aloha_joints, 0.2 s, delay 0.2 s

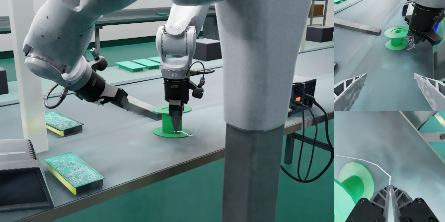R joints 11 -102 -39 -106 -14 -15 47, 196 91 48, 1 0 -100, -70 71 -1, 0. L joints 8 24 26 -118 -40 -7 -50, 222 276 138, 27 -70 -67, -93 -36 0, 82. Camera -643 759 460, 76 -57 -32, -60 -80 0
[0.148, 0.420, 0.453, -2.052, -0.697, -0.129, -0.874, 0.99, 0.186, -1.777, -0.677, -1.843, -0.245, -0.267, 0.814, 0.00]

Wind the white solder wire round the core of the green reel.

[0.148, 0.420, 0.453, -2.052, -0.697, -0.129, -0.874, 1.00, 0.102, -1.795, -0.622, -1.654, -0.068, -0.169, 0.915, 0.00]
